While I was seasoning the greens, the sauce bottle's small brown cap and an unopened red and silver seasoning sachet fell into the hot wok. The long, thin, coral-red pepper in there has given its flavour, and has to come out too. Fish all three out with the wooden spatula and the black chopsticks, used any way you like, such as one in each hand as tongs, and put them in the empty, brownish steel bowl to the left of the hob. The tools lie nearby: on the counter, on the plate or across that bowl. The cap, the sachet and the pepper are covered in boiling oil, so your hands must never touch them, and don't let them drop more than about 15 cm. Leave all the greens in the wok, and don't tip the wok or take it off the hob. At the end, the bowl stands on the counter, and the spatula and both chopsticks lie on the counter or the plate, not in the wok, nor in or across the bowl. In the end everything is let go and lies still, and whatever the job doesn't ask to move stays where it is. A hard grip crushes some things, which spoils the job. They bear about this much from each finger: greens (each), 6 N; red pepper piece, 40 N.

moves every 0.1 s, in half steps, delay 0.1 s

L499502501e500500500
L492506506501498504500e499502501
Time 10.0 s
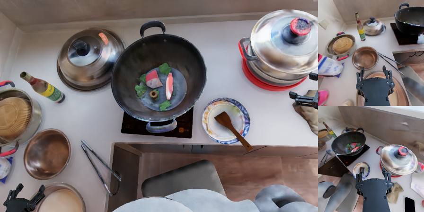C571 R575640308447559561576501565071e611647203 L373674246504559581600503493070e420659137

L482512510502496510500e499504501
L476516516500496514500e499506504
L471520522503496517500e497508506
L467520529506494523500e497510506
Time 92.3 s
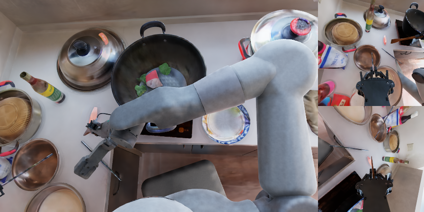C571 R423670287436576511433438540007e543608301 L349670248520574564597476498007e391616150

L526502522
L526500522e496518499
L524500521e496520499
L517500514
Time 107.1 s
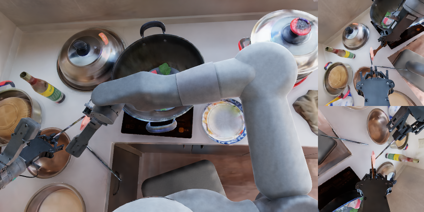C571 R419675300445583509427447542007e534608300 L395662285516578560583523448008e378624167

R501490496497502506495 L499476504500506508493
R499488496499502504495 L500476503500506508493
R496484490500502506495 L499472499499508513493
R497488492 L499474501502506510493
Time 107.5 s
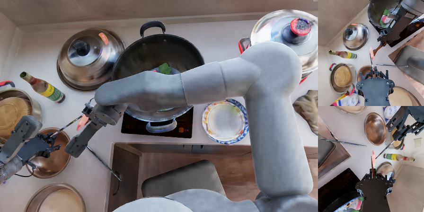C571 R418672299442581509430444544007e536609300 L395658284514580558578527444008e377625170

R494486492500500503495 L497476497502506510493
R490484487500498506495 L494472492500508514493
R493488490 L494478494502504510493
R491492489501496504495 L493480493502502507493
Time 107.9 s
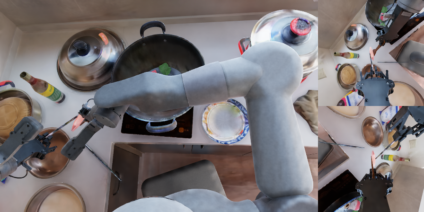C571 R416669297439578510432441544007e536608300 L395653283511581558573533440008e376625172

R484488485501494504495 L488478486502500510493
R486490486 L490482487502500510493
R483494486503494503495 L487486488502498507493
R480496483501492504495 L483486483502496507493
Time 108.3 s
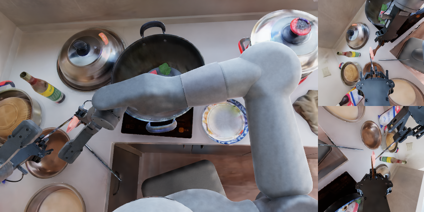C571 R414667295437577509432439541007e535608300 L393650280507582557571536440008e377625170

R483496486500494503495 L486488486502496507493
R483500486500494503495 L486490486502496507493
R477502483501492504495 L481492482502494507493e515476473
R483504486500494503495 L486494486500496506493e515474476
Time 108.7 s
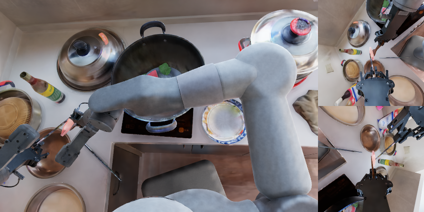C571 R410666292434575506432437537007e533609300 L391649277502581558571540442008e379623167

R483506486499494501495 L486498486497496506493
R478506485500492503495 L481498485499494507493
R483506486501492501495 L484498485499494507493
R483508486500492503495 L486500486499496507493
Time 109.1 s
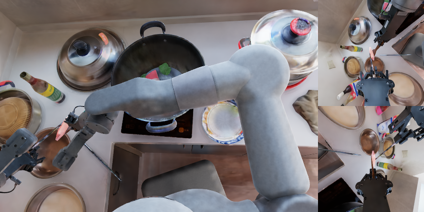C571 R406666290432573503432435534007e531610300 L388649274497582557572541444008e381619163

R480512486500492503495 L484500485499496507493
R484512488 L486502489499496507493e515476481
R484514490500494503495 L487504490499498507493e518474481
R481520488499492504495e489526503 L484508485496500510493
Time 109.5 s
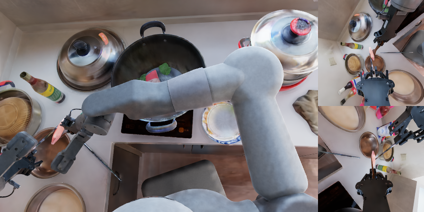C571 R403667288430572500432433531007e528612300 L386649271493583555571544444008e384617160

R486518489499494501495 L487506488497500509493
R490518487497496503495 L491510489499500507493
R490520487497496503495 L488512489497500509493
R491522489499496501495 L491510489496502507493
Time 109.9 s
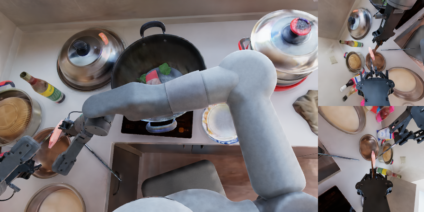C571 R400670286428570497433432529007e527615300 L384652269489584554568546443008e386614157

R493520490499496501495 L491508492497502506493
R493520490497496503495 L491508492497500506493
R493520490497496503495 L493508493497500506493
R496520490497496503495 L493508493497500506493
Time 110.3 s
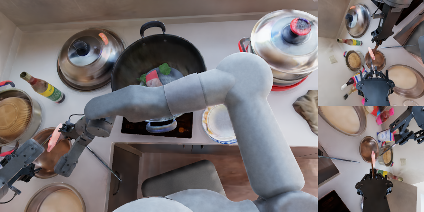C571 R398673284427568494434431528007e526618300 L383653267486585552566547441008e387613156

R498514493 L496504496
R498512493 L494502497497500503493
R497512494499498501495 L493502499
R496514493497498503495e500524503 L494502497497498503493
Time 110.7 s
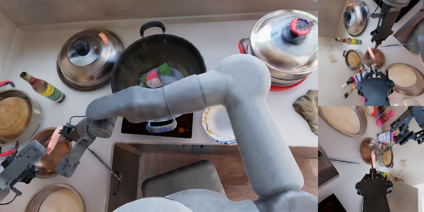C571 R398674283426567493434430528007e526620300 L383655266485585550565546440008e387612156

R497514494e501524501 L494502497
R499512496497498503495 L494502497
R499510496 L494502497499500504493
R499508496 L494500497
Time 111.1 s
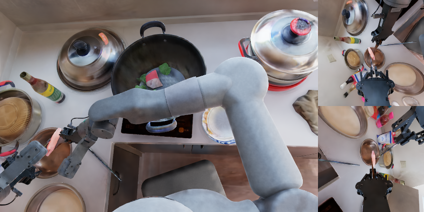C571 R397676282424565491436429528007e526623300 L382656265484586549565546440008e387612156

R499510496 L496500499
R498510493499498501495 L496500499
R500510494 L496500499497500503493
R499510496 L496500499
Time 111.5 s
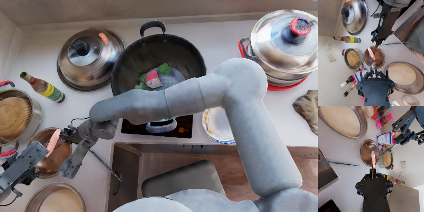C571 R396677281424564490436428528007e526624301 L382656265483586547565546439008e388612156

R499510496497498500495 L496500499
R499510496 L493500499
R499508496 L494500500500498503493
R498508493499498501495 L494498500
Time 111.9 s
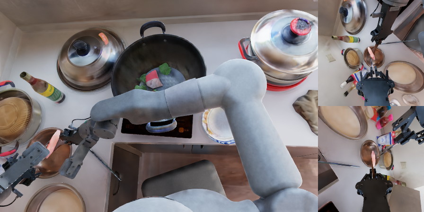C571 R396678281424564489436428528007e526625301 L382657264483587546564546439008e388611156

R498510493e501520501 L494498500
R500510494e501520501 L496500499500500503493
R500508494496500501495 L496500499
R499506496 L494498500499500504493
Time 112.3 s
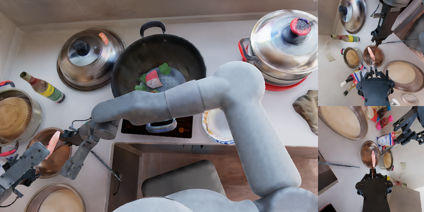C571 R395679280423562488437428529007e526628301 L382657264482587546564546439008e388611156

R500504497 L494496500
R500504497 L496496501
R500504497 L497496503
R500504497 L494496503
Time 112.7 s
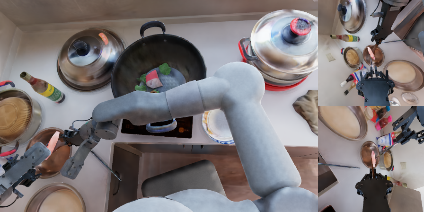C571 R395679280422562488438427529007e526628301 L382657264481587545564546438008e388611156

R501502499 L496498501
R503502497 L496498501
R501502496 L497498503
R503502497
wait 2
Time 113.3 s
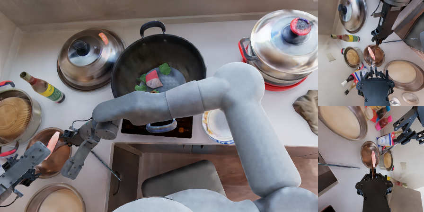C571 R395679280423562488437428529007e526629301 L381657264480587545564546438008e387611157

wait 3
R503504500 L493494502
R504506499 L486488503
R506506500 L486488506
R507506498 L487490504
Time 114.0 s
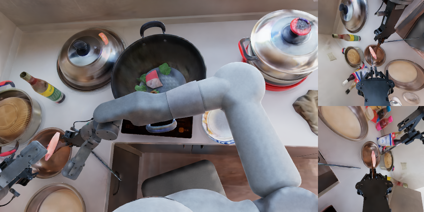C571 R396680279422562488438428529007e527629301 L379655264480587545564546438007e387610157

R510506496 L487490504
R511506494 L486490506
R510506496 L489490506
R507506496 L492492503
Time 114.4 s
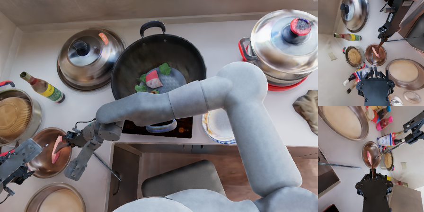C571 R397680279422562488438427529007e528629301 L377654265481587545564546438006e386610158

R510494496 L492484503
R513484496 L490476504
R513474496 L489472506
R511476494 L490476504e506480503
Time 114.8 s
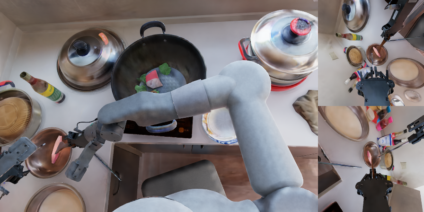C571 R400678278422562488438427529007e530628302 L376650266481587545564546438006e386609159

R507486496 L494486503e507482498
R503498497 L493494499
hold
hold
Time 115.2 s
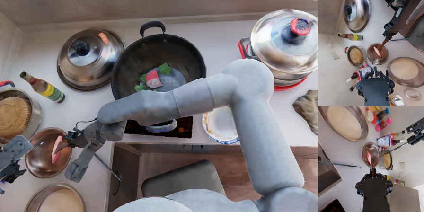C571 R400676278422562488438428529007e531626302 L375648266480587545564546438006e386608160

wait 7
R512492511504498499495e510488501
R539472543510496493495e535462506
R580438588518492490495e572430506
R617400618527492487495e605404498
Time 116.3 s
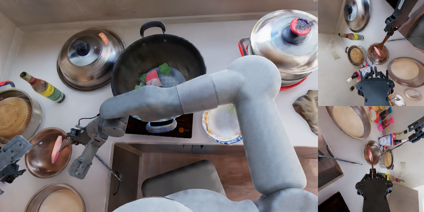C571 R409671285427567488432430522007e539619302 L375648266480587545564546438006e386607159

R648372626532492484495e627394483
R668354614535492484495e635398463
R674350596536494485495e636412448
R663364570535496487495e620434441
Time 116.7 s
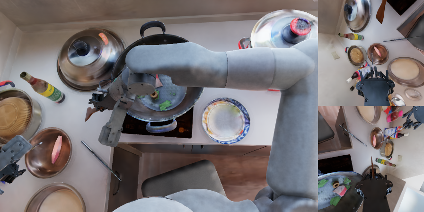C571 R442646307437578500422437502007e561602297 L375648266480587545564546438006e386607159

R632392547528498491495e595458447
R584430525518498495495e560478463
R534470511508500500495e527492484
R507492501
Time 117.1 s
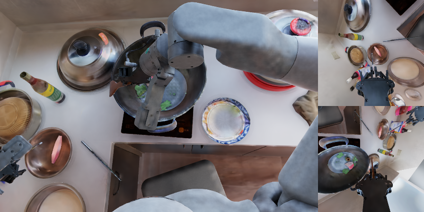C571 R460631313440580510420441492007e576595290 L375648266480587545564546438006e386607159

hold
hold
hold
R514510517499504499495e508502497
R552542553490516496495e528510491
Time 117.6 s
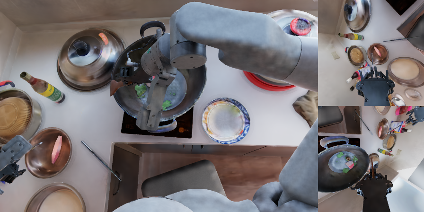C571 R461632313441580510419441493007e579596288 L375648266480587545564546438006e386607159

R599578590480528492495e551520482
R638606608473536491495e565528473
R650614595470538494495e566530469
R636604567473534496495e557528469
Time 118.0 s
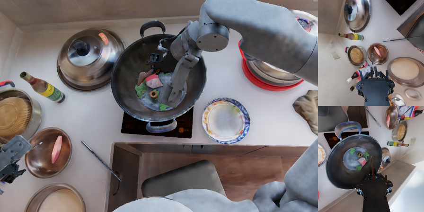C571 R481648329447584509417446516007e586599286 L375648266480587545564546438006e386607159

R590568536483522498495e536520479
R540528513493508499495e514510491
R509504503
hold
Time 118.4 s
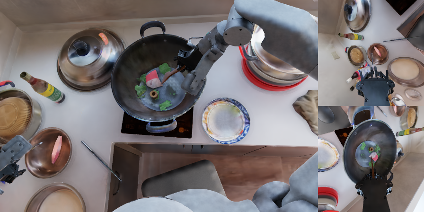C571 R497660336449586507420450532007e593602282 L375648266480587545564546438006e386608159

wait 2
L501500504501502496495e497506500
L500498514507506487495e492522500
L502496530517512477495e483542506
L504490545523518470495e476556513
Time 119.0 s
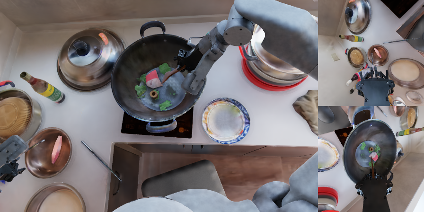C571 R497660336449586507420450532007e593602282 L375648269490586550565544438006e384612161

L507482559528522465495e469562526
L511476569530528465495e465562539
L516470576530532468495e466556550
L518466576531532474495e467544557
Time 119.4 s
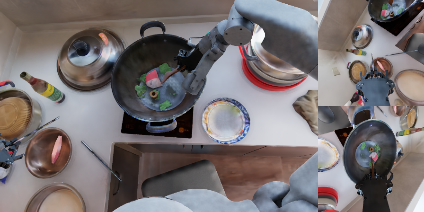C571 R497660336449586507420450532007e593602282 L377643282520572566562543434006e379622166

L518464570528530480495e473530557
L515464562524526487495e478518554
L514470546518520493495e484508546
L509480528510512496495e491502527
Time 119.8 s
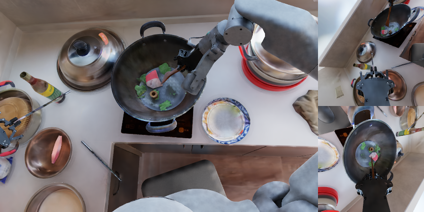C571 R497660336449586507420450532007e593602282 L380637294540557571554548431006e375628175

L503492511504504499495e496500513
L503498503
hold
hold
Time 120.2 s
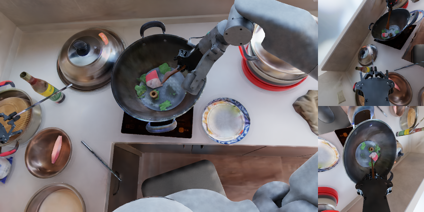C571 R497660336449586507420450532007e593602282 L380636296542556572553549431006e374628179

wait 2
L509502511501506499495e496500513
L526504542506516497495e488502541
L550506581513526496495e483498578
L574506610518536498495e484490606
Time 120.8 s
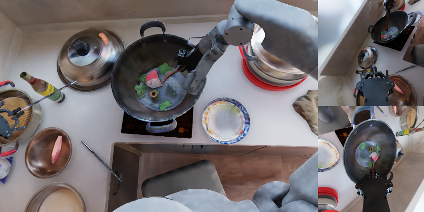C571 R497660336449586507420450532007e593602282 L386636304550551570547552428006e372627187

L589504618520540502495e491476622
L594500613519538507495e502464624
L584496597517532511495e512458612
L568494574514526511495e517458589
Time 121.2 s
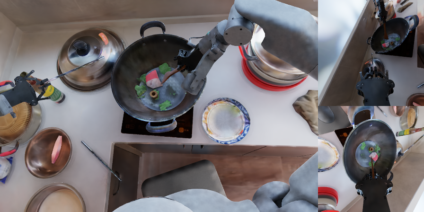C571 R497660336449586507420450532007e593602282 L402636323565544562527562427006e371623205

L542496546509516508495e514470555
L515498520503506506495e506486523
L500498506
hold
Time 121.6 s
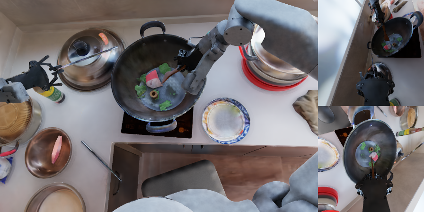C571 R497660336449586507420450532007e593602282 L409636331569544558517567428006e374618216

hold
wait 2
R502506510499490499495
R502510518499482499495
R500516523500478497495
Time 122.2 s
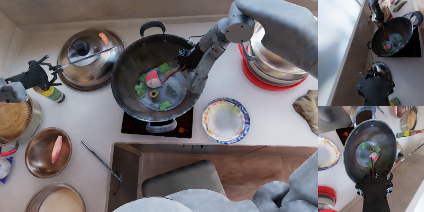C571 R497660337449586503418450527007e591602283 L409636331569545558517567428006e374618216

R502516521500478497495
R502516524500478497495
R502514524500478497495e459488522
R500514523500478497495e457488522
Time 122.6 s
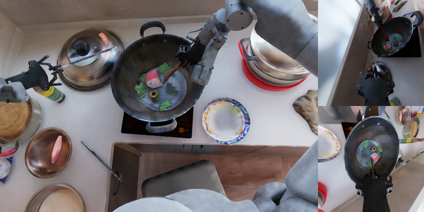C571 R498663341450587495414451514007e586603287 L409636331569545558517567428006e374618216

R502514524500478497495
R500518514500488497495
R499524504
R496522499
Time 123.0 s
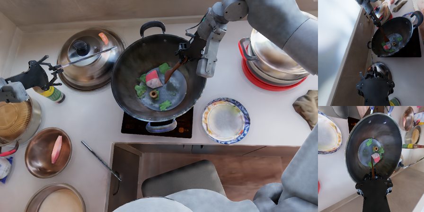C571 R498666345453587490412453504007e580602291 L409636331569545558517567428006e374618216

R497522497
R499520499
R499518499
R490516496499502507495
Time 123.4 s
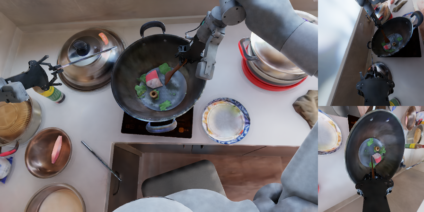C571 R498670345453588490412453504007e581604291 L409636331569545558517567428006e374618216

R483514495499506513495
R483514492500510514495
R483514489502510516495
R481514485502512516495
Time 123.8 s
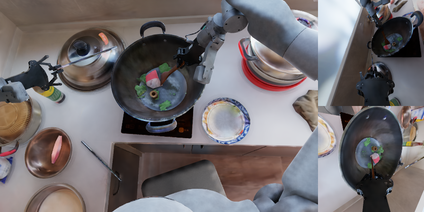C571 R495672344444582494418444509007e585607290 L409636331569545558517567428006e374618216

R483516483502516516495
R481516482505518515495
R484514482503516514495
R487508485502508510495
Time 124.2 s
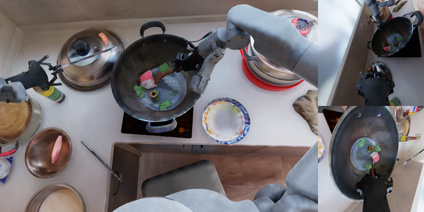C571 R492675343436577503425436516007e591610287 L409636331569545558517567428006e374618216

R487506488502508507495
R486506486504512507495
R486508483504512507495
R488506486503508506495
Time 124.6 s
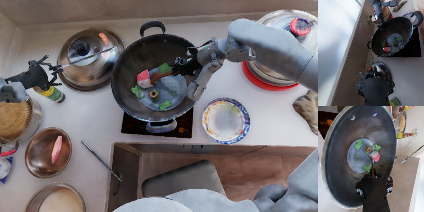C571 R489676340432572511431431521007e595612284 L409636331569545558517567428006e374618216

R490506487501508504495
R490504490501510504495
R488504489500510506495
R490504490500510506495
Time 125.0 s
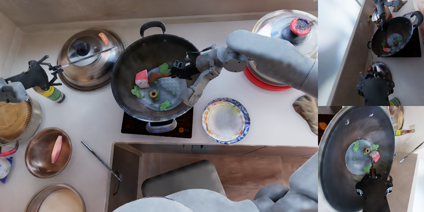C571 R487676339430570517435429525007e597613282 L409636331569545558517567428006e374618216

R493504490501508504495
R493504490503506503495
R491504492
R493504490501504501495
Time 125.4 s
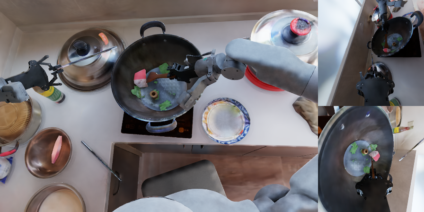C571 R486677338430568521438427528007e599614281 L409636331569545558517567428006e374618216

R493502493
R494504492501504501495
R494504494
R494504492503502500495
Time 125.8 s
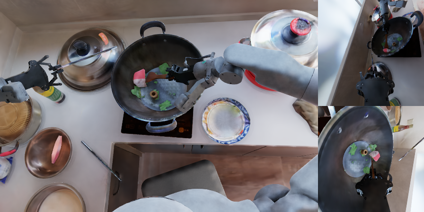C571 R485677337430567524439426529007e599614281 L409636331569545558517567428006e374618216

R494504492503502500495
R494502492501504501495
R494502494
R496502493501502501495
